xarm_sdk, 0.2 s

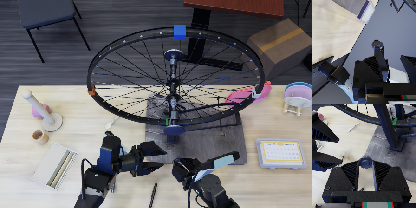R 272 -52 206, 75 55 -37, 41 -83 -39, 28. L 274 11 232, 27 -89 -37, 49 -20 85, 54. Camera 7 1 1117, 48 3 -88, 2 -100 -3
right.set_servo_cartesian([271.6, -51.6, 206.3, -133.2, -57.3, -15.6])
right.set_gripper_position(250)
left.set_servo_cartesian([273.8, 11.3, 232.1, 113.7, 22.6, 26.3])
left.set_gripper_position(477)

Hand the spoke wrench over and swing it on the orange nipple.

right.set_servo_cartesian([274.5, -49.4, 224.6, -124.9, -60.7, -23.3])
right.set_gripper_position(213)
left.set_servo_cartesian([272.1, 6.5, 231.1, 112.6, 23.0, 25.4])
left.set_gripper_position(482)
